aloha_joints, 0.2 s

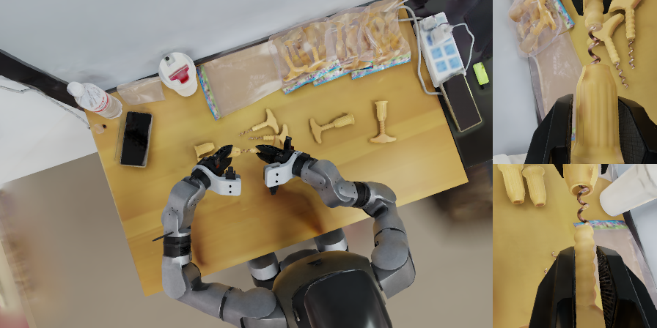R joints -42 -25 35 -30 -17 54 39, 324 24 149, 61 63 -48, 75 -26 60, 12. L joints -49 61 -32 10 -2 -23 -52, 342 93 153, 39 -71 -58, -64 24 -73, 25. Camera 271 85 978, 4 -2 -100, -33 -94 1
[-0.847, 1.070, -0.558, 0.166, -0.037, -0.400, -0.906, 0.30, -0.740, -0.441, 0.613, -0.515, -0.294, 0.943, 0.676, 0.15]

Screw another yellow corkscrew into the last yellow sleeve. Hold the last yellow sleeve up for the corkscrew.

[-0.844, 1.063, -0.564, 0.141, -0.029, -0.369, -0.897, 0.00, -0.752, -0.422, 0.629, -0.499, -0.301, 0.954, 0.668, 0.00]
